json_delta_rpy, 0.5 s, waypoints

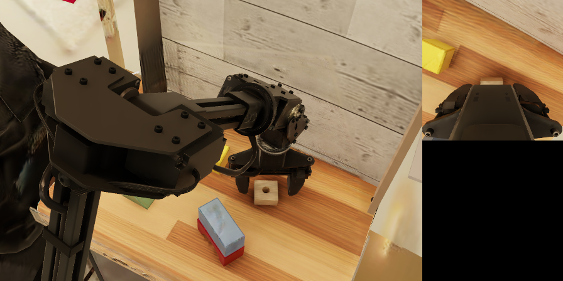R 333 -72 28, 1 -1 -100, 40 -92 1, 50. Camera -12 -155 636, 51 24 -83, 43 -90 0

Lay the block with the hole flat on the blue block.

{"arm": {"position": {"x": -2.3, "y": 0.6, "z": -11.8}, "rotation": {"roll": 0.0, "pitch": 1.1, "yaw": 0.7}, "grip": 1.00}}
